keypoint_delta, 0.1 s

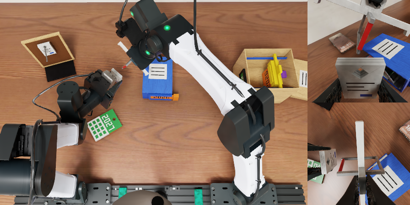R -55 689 394, -41 88 24, 64 9 76, 8. L -128 756 350, 59 28 75, 75 15 -64, 39. Camera 883, 0 94 34, 100 0 0

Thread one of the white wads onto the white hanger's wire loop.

R500500500505500506495499494 L502503508470496526528508475
